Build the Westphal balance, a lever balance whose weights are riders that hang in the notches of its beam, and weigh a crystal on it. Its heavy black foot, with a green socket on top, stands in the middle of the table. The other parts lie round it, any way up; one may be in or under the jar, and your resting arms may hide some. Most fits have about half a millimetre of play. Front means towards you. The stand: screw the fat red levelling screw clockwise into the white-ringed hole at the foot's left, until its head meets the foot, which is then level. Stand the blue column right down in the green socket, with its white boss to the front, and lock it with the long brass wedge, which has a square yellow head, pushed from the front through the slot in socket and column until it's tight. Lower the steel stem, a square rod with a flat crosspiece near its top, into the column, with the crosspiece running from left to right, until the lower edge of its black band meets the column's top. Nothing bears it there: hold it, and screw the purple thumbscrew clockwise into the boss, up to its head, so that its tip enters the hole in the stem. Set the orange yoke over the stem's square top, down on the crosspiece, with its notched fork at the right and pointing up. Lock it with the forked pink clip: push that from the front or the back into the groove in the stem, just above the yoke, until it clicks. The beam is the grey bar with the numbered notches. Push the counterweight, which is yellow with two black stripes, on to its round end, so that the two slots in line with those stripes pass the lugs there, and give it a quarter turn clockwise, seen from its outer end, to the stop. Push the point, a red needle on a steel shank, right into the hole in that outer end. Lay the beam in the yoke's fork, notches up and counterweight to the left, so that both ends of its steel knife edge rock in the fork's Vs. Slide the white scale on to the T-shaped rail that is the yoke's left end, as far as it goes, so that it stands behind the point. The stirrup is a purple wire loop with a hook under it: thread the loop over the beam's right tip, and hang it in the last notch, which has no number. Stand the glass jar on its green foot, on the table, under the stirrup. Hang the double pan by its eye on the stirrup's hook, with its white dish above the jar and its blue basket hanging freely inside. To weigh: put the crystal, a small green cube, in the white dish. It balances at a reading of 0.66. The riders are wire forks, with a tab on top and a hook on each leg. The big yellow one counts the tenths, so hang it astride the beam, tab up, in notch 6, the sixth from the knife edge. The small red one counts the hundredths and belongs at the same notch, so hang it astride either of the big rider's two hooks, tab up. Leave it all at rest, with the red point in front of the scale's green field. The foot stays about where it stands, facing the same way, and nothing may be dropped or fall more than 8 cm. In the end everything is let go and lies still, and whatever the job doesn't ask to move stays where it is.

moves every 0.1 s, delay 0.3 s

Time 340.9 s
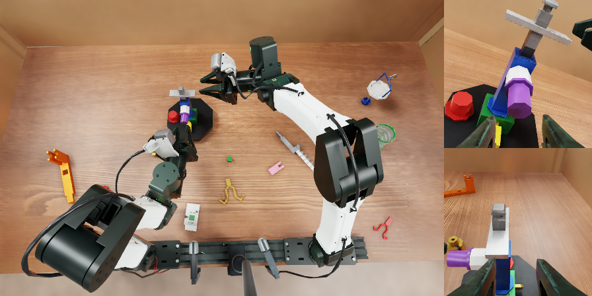C571 R485648345404528506504495600030 L472662321508515598591459498035

R498502486495496501500 L500502500
R498502486495496501500 L499502500
R498502486495496501500
R498502486495496501500 L500502500
R498502486495496501500
R498502486495496501500 L500502500
R498502487496497501500
R498500489497497500500 L499502500
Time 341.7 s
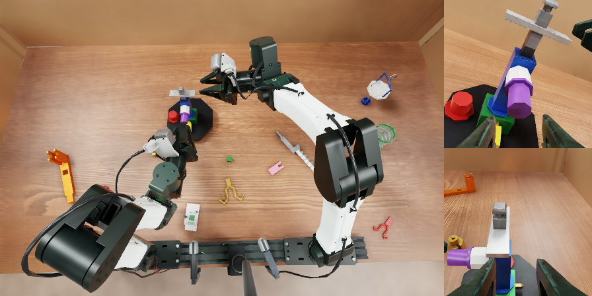C571 R485648345404528505504495600030 L472662321508515598591459498035

R498498493
R498497496
R498495497
R498495497
R498495497
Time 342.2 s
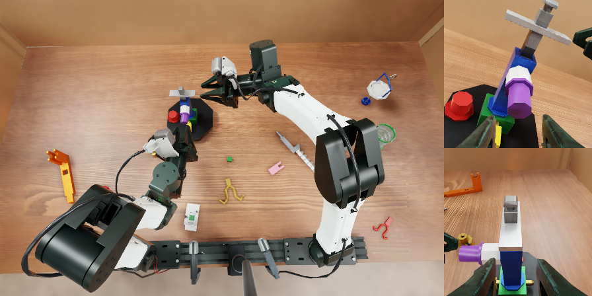C571 R486649342404528502502500600030 L472662321508515598591460498035

R498495497
R498495497
R498496498
R499497499
hold
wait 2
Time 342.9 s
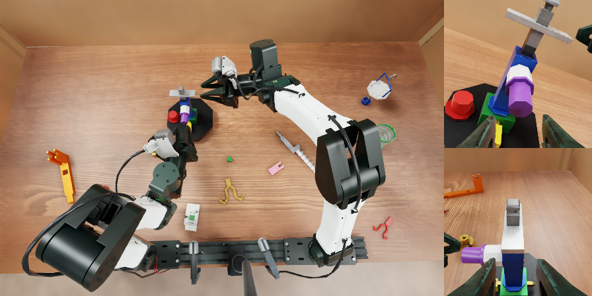C571 R486649342404528502502500600030 L472663321508516598592460499035

R515500497498507498500 L489488497495494498540
R531500494496513496500 L478477494489488496540
R552501491494522492500 L461449488493479491520
R568501497492530490500 L450431488498472488500
R577505498491534488500 L436444502495463487500
R578510497489535487500 L429460517492456487500
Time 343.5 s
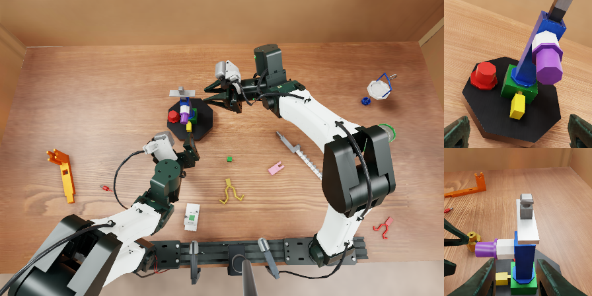C571 R491648337405530505506502600030 L467668316502536593593466511074

R578514496488535486500 L426477526490453488500
R579515497488536486500 L426490525489453490500
R580514497488536486500 L424494520491453492500
R581514496489536486500 L424493517494453494500
R582514495489536486500 L423496508494453497500
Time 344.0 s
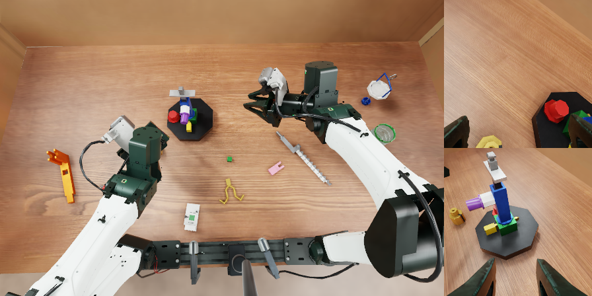C571 R520645331419545537545508589030 L440659317462559571572470563075

R583515493489535486500 L423498503495454499500
R584514492488535487500 L423500496495455501500
R584514491488535487500 L424502491495456503500
R575513492489532488500 L425503485495458505500
R567510494491528488500 L427505481494459507500
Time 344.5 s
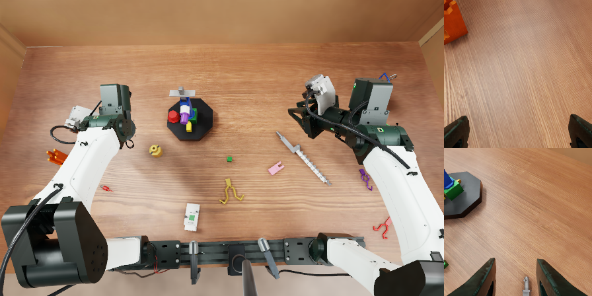C571 R551645326449562559579508561030 L409665318437575520519489598075

R545506498494519491500 L439509483498470507500
R527502502497512494500 L450513489502481508500
R515499505499507496500 L470505494503491507500
R512498505500505498500 L483497499501497506500
R510497505500505498500 L492493501500499504500
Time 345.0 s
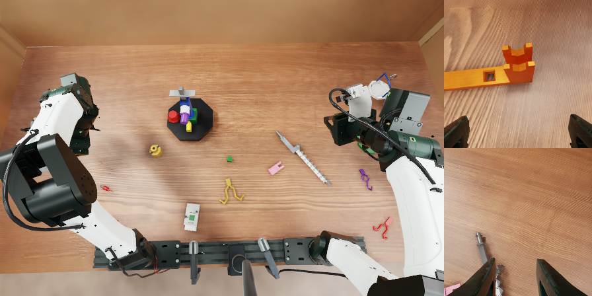C571 R574649322477575562595502532030 L382673308438575476469505595075

R510497505500504498500 L494494502500500504500
R509497505500504499500 L494494502500499504500
R509497506500504499500 L494494502500499504500
R509497506500504499500 L494494502500499504500
R509497506500504499500 L494494502500500504500
R509498505500504499500 L494494502500500504500
R509498505500504499500 L495494502500500503500
R507500504500503499500 L495494502500499503500
R506500504500503499500 L495494502500499503500
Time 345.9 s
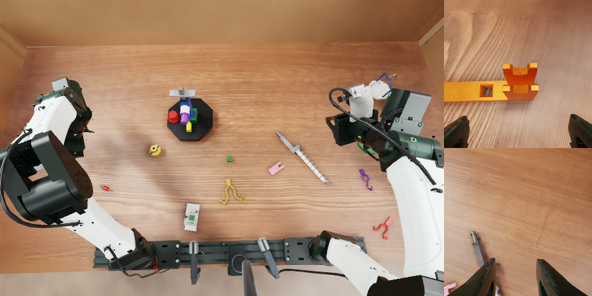C571 R575649322479575563595501530030 L377675307438574474464503593075

R506500504500503499500 L494494502500499504500
R506500504500503499500 L494494503501500504500
R506500504500503499500 L494494502500500503500
R506500504 L495494501500500503500
R505500504 L495494501500499503500
R504500504 L495494501500499503500
R503501503 L495494502500499503500
R502501503 L495494502500500503500
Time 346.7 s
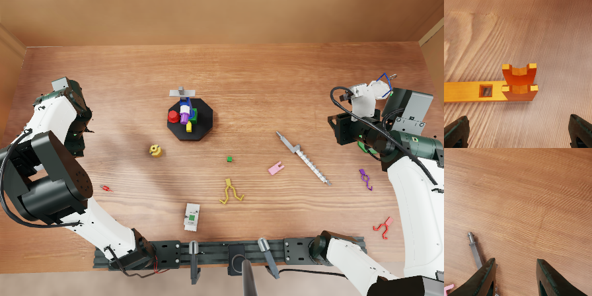C571 R576649322481575563596501528030 L377675307438574474464502593075

R501501503 L494494502500500503500
R501501502 L495494502500500503500
R501502502 L495494501500499503500
R501502502 L495494501500499503500
R501502502 L495494502500499503500
R501502502 L494494502500500503500
R501502502 L494494502500500503500
R501502502 L495494502500500503500
R500502502 L495494501500499503500
L495494501500499503500
L496496501
L497497501500500502500
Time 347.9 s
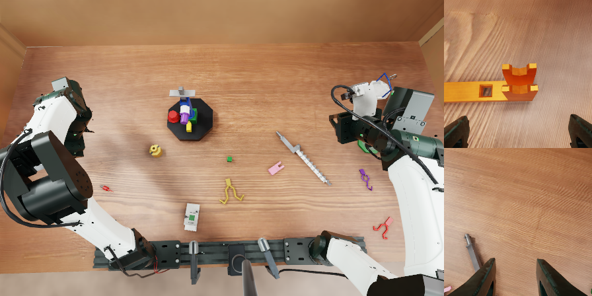C571 R577649323482575564596500527030 L377675307438574474464502593075

L497497501
L497497501
L497497501
L497497501
L497497501
L497497501
L497497501
L497497501
L497497501
L498497501
L498498501
L498498502
L499498502
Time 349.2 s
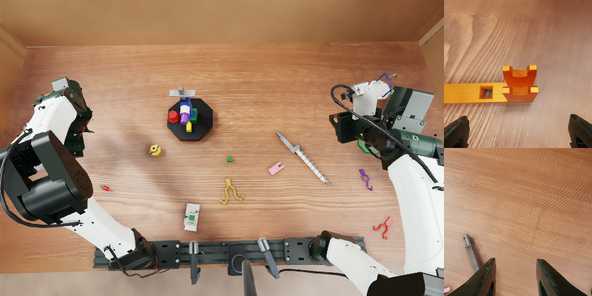C571 R577649323482575564596500527030 L377675307437573473464503593075

L499498502
L499498502
L499498502
L499498502
L499498502
L499498501
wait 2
L499498500
L498497501500500501500
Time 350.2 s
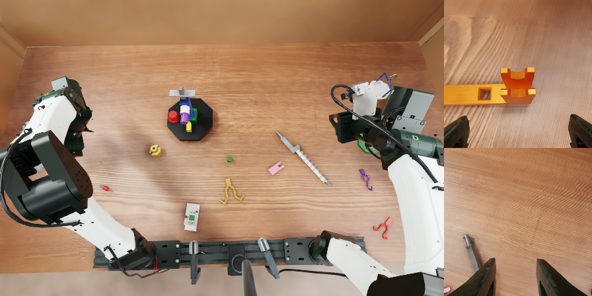C571 R577649323482575564596500527030 L377674308436573474464502593075

L497497501
L498498500
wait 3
L497504497500500501500
L495506496
L495509493500500500500
L498510490
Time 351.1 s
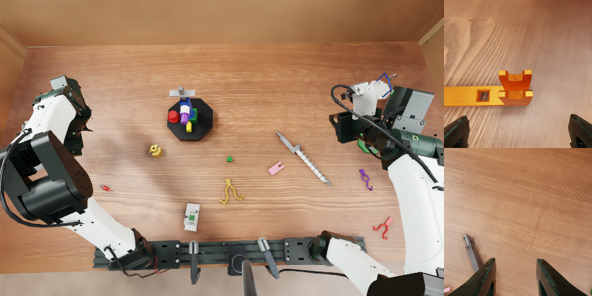C571 R577649323482575564596500527030 L376673308436572474464501593075

L499511490497500498500
L498511491497501499500
L497512491
L498513490496501498500
L500511491496501498500
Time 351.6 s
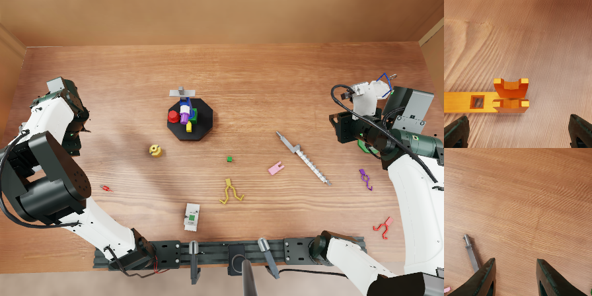C571 R577649323482575564596500527030 L374674308434571476463497593075

L502510492497501498500
L503509493497501498500
L503508493497501498500
L503508493497501498500
L503508493497501498500
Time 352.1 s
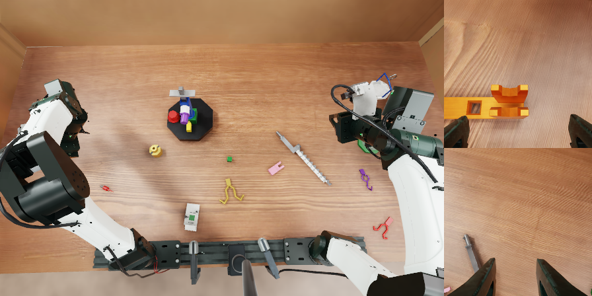C571 R577649323482575564596500527030 L372676307434571476463497593075

L503508493497501498500
L503508493497501498500
L503508493497500498500
L503508493497500498500
L503508493497500498500
L503507493497500498500
L503507494
L503507494
L503507494
L503506494
L503506494
L503506494
L503506494
L502506494
L502505495
L501504497
L501503498
L501503498
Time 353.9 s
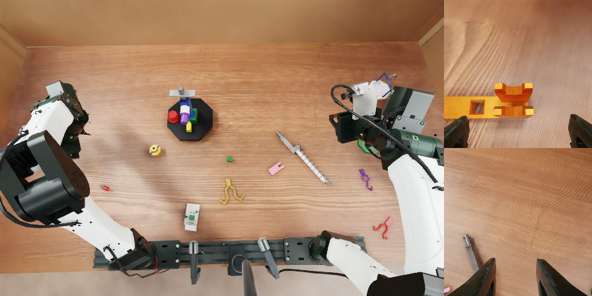C571 R577649323482575564596500527030 L372677307435571475463499593075

L501503498
L497507497
L494511495
L492513494
L492512495
L494510497
L497507499
L497506499
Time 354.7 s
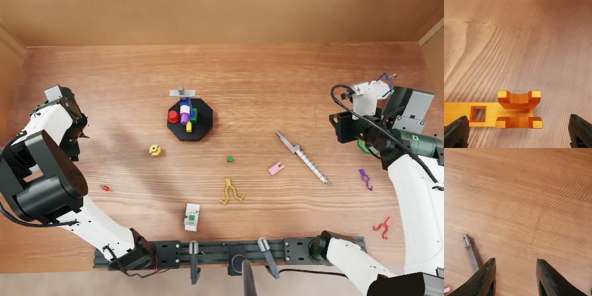C571 R577649323482575564596500527030 L370680305435571473462500592075

L496507500
L495508499
L496509498
L498507498
L500505500
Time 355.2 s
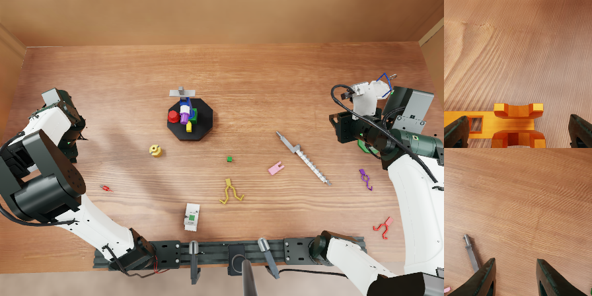C571 R577649323482575564596500527030 L368682304435571473462500592075

L501503501
L501503502
L501502502
L501502502
L501502502
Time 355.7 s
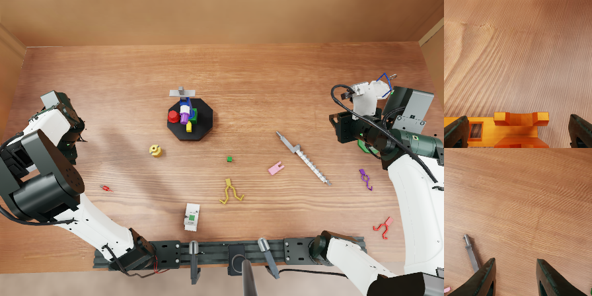C571 R577649323482575564596500527030 L367683303435571473462501593075

L501502502
L500502502
L500502502
L501502501
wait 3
L500501500501501500460
L500501500501501500460
L501500499500500500464
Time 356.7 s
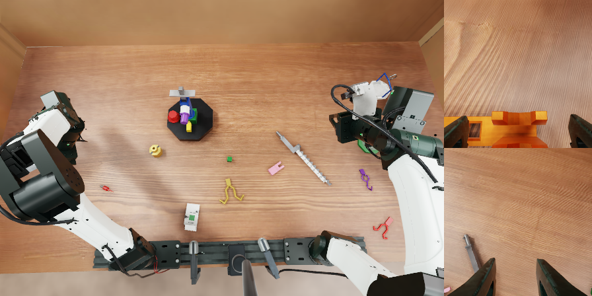C571 R577649323482575564596500527030 L367683303435571473463501593075

L500498500500500500484
L500497500500500500488
L500498500500500500488
L500498500500500500488
L500498500
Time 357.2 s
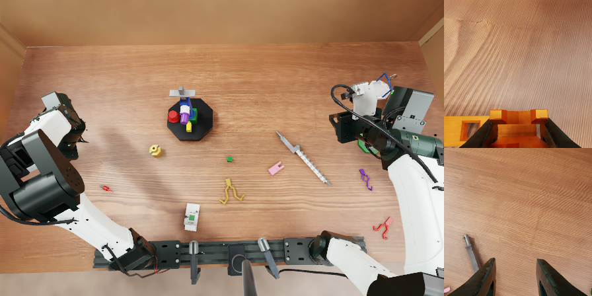C571 R577649323482575564596500527030 L367684303435572474463501593032

L500498500
L500497500
L500498500
L499498501
L499498501
L500498501
L500497501
L500497501
L499497501
L499498501
L499497501
L500497501
L500498501
L499497501
L499497501
L499497501
L499498501
L499497501
L499497501
L499498501
L499497501
L499498501
L499497501
L499497501
L500484502
L500470503
L511458520502508499490
L518448542506516501490
L529440558509524501490
L539437566509529501490
L546439562507531500490
L549442557506531500490
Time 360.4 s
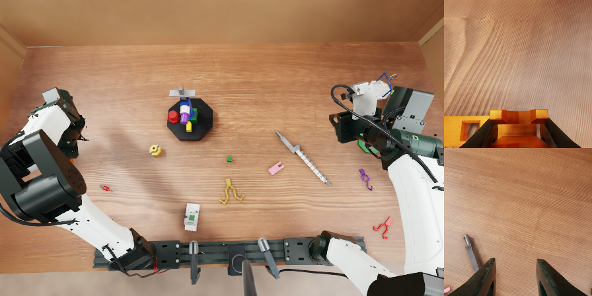C571 R577649323482575564596500527030 L372680306438575475471508595032

L553443551505531500490
L555440548506531500490
L558438544507532501490
L560436540507532501490
L563435534507532501490
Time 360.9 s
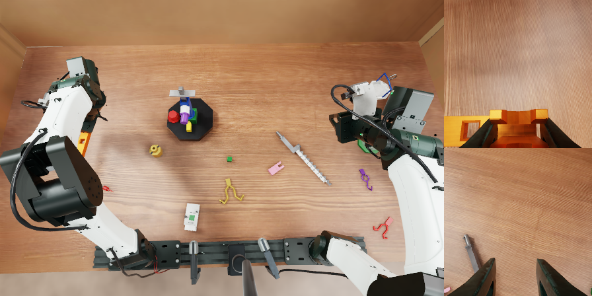C571 R577649323482575564596500527030 L393667328439579502511506599032

L565435530508532501490
L567435524508532501490
L568434519508532501490
L569433514509533501490
L570433509510533501490
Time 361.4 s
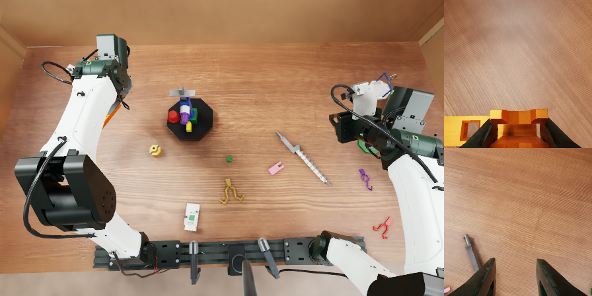C571 R577649323482575564596500527030 L418654341448581526551505586032

L570432502510533501490
L570431498510533501490
L571434494511534500490
L572436492512535500490
L575445492512537500490
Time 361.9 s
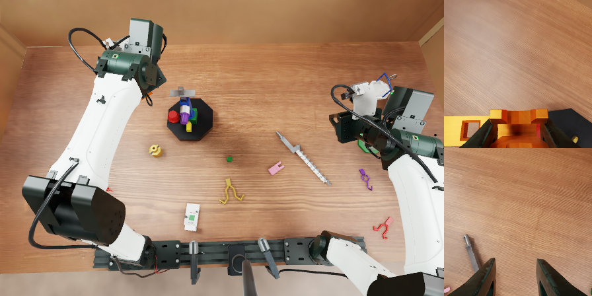C571 R577649323482575564596500527030 L447640345464581547582503557032

L578451494513539500490
L560471496512531500490
L541488496511522499490
L518492493508512500490
L506489492505506500490
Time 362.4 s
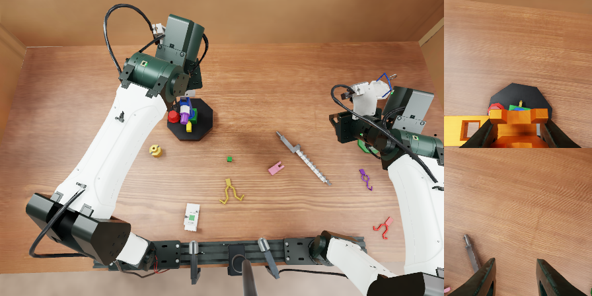C571 R577649323482575564596500527030 L477630344490578562599502514032

L504479495506504499490
L504479495506503498490
L504478495506502498490
L504478495506502497490
L504478495506502497490
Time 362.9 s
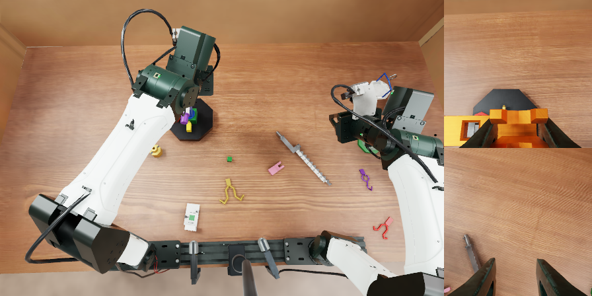C571 R577649323482575564596500527030 L483632344497576565600503501032

L504478495506502497490
L504478495506502497490
L504478495506502497490
L504480496505502498490
L503485498504501498490
L502493500
L502497501
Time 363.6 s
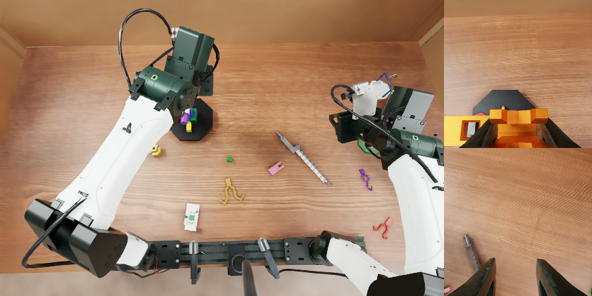C571 R577649323482575564596500527030 L483630343499574567600502500032

L502497501
L502497501
L501497501
L501497501
L501497501
L501497501
L501497501
L501497501
L501497501
L501498501
L501497501
L502501501
L503504501
L502505500
L500510499
L499511499
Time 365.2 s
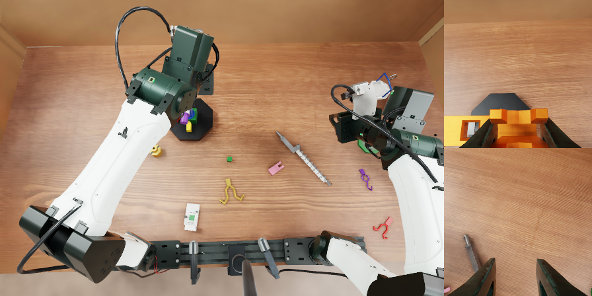C571 R577649323482575564596500527030 L484627343500572569600500499032

L499508499
L499508499
L499507500
L498506499
L498505498
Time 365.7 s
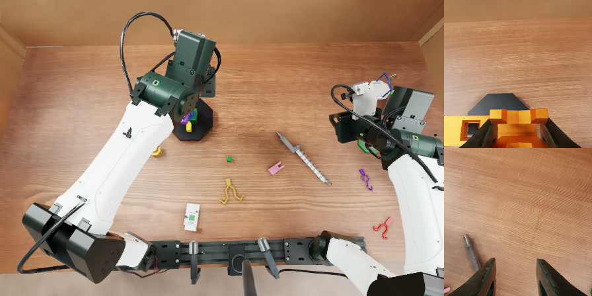C571 R577649323482575564596500527030 L485630343501572569600500499032

L498502499
L498501499
hold
L498500499
L498501499
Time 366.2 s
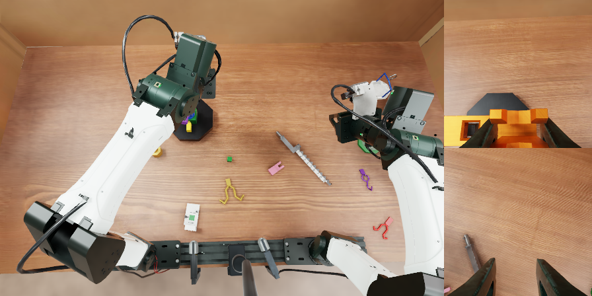C571 R577649323482575564596500526030 L485632343501572569600500499032

hold
L498501499
hold
hold
hold
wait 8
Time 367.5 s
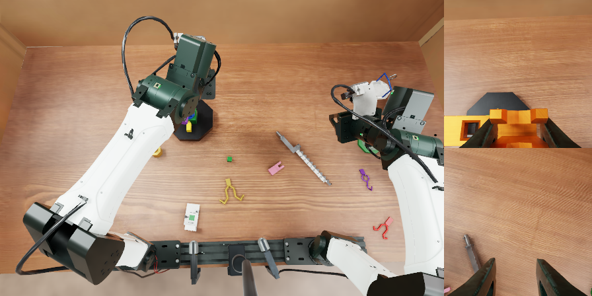C571 R577649323482575564596500526030 L485632343500572569600500499032

hold
L500500500500500501490
L500501500
L500502500
L500503500
L501502500
L500502500
L501502500
L501503500
hold
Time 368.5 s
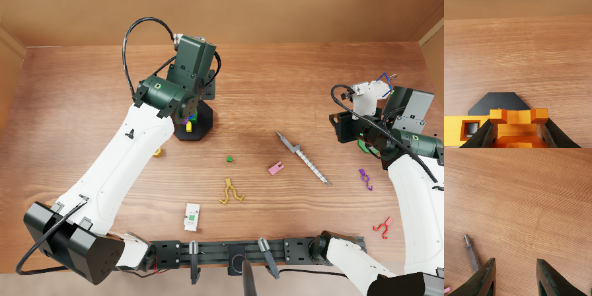C571 R577649323482575564596500526030 L484633343500572569600501500032

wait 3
L501502500
L501504500
L501506499
L501508499498501500490
L501507499
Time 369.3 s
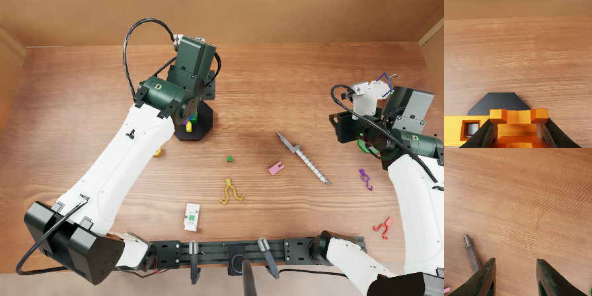C571 R577649323482575564596500526030 L484633343499572569600501500032

L501507499
L502510499498501500490
L501510499
L502509499
L502511499498501500490
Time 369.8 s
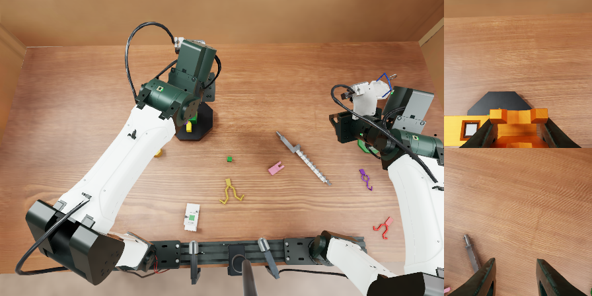C571 R577649323482575564596500526030 L484636343499572569600501500032

L502510499
L502510499
L501512500
L502511499
L501511498497501501490
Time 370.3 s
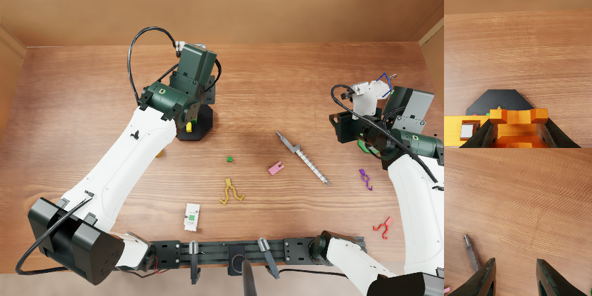C571 R577649323482575564596500526030 L484638343499573569600502500032

L501511498497501501490
L501508499
L501505500499501500490
L501503501
L501504500
L501504500
L501504500
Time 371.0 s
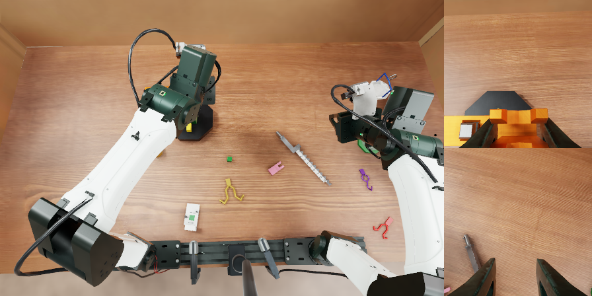C571 R577649323482575564596500526030 L484638343499572570600501500032

L501504500
L501504500
L501504500
L501503500
L501504500
L501503500
L501503500
L501503500
L501503500
L501503500
L501503500
L501503500
L501503500
L501503501
L501503501
L501503501
L501502500
L501503501
L500502501
L500502501
L501502501
L501502501
L500502501499500500514
L500502501499500500511
L501502501499500500507
L500502501
L500502501
